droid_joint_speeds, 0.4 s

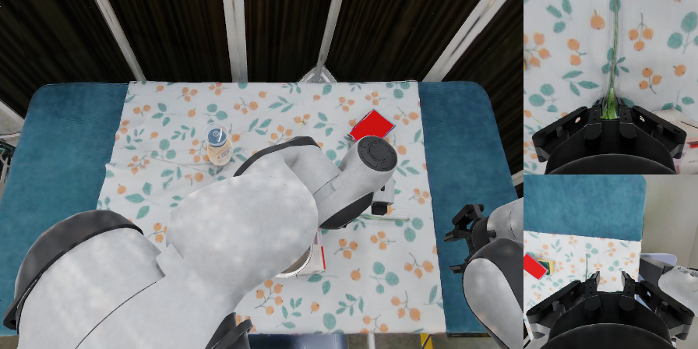R joints 9 -34 -27 -156 -18 123 37, 341 -356 236, 0 0 -100, -100 -8 0, 44. L joints -33 36 -10 -107 9 142 -2, 468 -177 32, -1 1 -100, -100 2 1, 24. Camera 224 -1 843, 37 2 -93, 7 -100 1

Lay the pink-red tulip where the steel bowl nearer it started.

[0.00, 0.00, 0.00, 0.00, 0.00, 0.00, 0.00, 0.48, 0.00, 0.00, 0.00, 0.00, 0.00, 0.00, 0.00, 1.00]
